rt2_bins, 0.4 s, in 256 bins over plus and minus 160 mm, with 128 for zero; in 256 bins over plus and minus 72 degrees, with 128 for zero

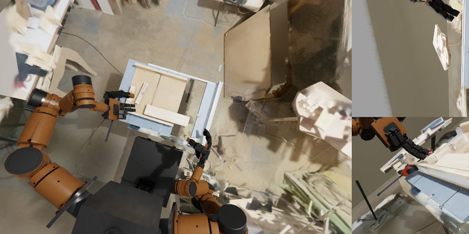R 371 -239 189, 31 93 -22, -15 28 95, 150, tips -94 -46 167, -184 -207 115, -161 -231 111, -37 -91 43, -19 -109 35. L 488 201 229, 51 -86 -3, -52 -27 -81, 151, tips -94 46 167, -183 208 115, -160 232 110, -37 91 42, -18 109 35. Camera 423 -108 1154, 6 2 -100, 30 -95 0

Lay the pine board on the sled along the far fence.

0 143 176 122 142 133 135 0 128 128 128 128 128 128 128 128 128 128 128 128 128 128 128 100 78 108 157 105 94 0 128 128 128 128 128 128 128 128 128 128 128 128 128 128 128
